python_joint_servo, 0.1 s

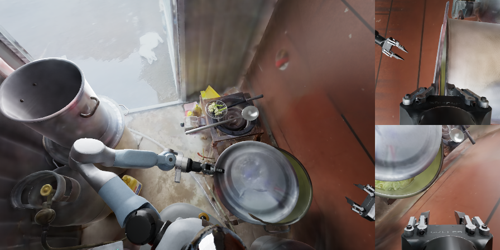R joints -43 -31 43 105 35 -20 -74, 435 -373 475, 52 4 -85, 85 -2 52, 50. L joints 136 14 -71 -126 32 -15 -35, 345 18 271, 30 -95 2, 1 -1 -100, 15. Camera 92 92 1155, 39 21 -90, 48 -88 0
right.servo_j([-0.748, -0.541, 0.754, 1.825, 0.617, -0.347, -1.289])
right.gripper.move(0.050)
left.servo_j([2.366, 0.243, -1.236, -2.195, 0.558, -0.261, -0.602])
left.gripper.move(0.015)

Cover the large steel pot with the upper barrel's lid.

left.servo_j([2.366, 0.244, -1.236, -2.198, 0.557, -0.259, -0.601])
left.gripper.move(0.032)
